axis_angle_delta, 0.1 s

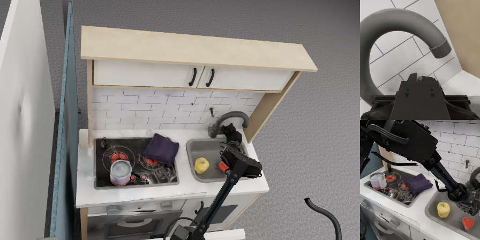R 394 -266 120, 93 -35 -11, -36 -80 -47, 7. Camera -191 261 948, 58 -31 -76, -21 -95 22

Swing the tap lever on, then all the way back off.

position: -1.4 -0.2 -0.7; rotation: 0.59 -0.31 -0.75 5.3; gripper: 0.3
